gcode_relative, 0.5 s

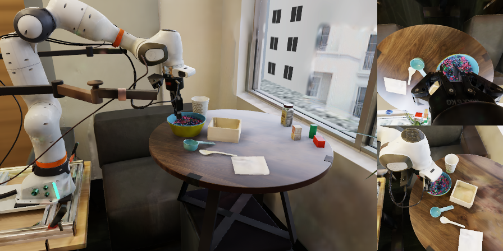R 513 15 110, 8 -2 -100, -1 100 -2, 35. Camera 272 -1163 548, 22 90 -38, 97 -24 0

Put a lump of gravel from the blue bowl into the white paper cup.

G91 G1 X26.8 Y30.4 Z5.7 A0.2 B1.8 C-0.4 S35.2
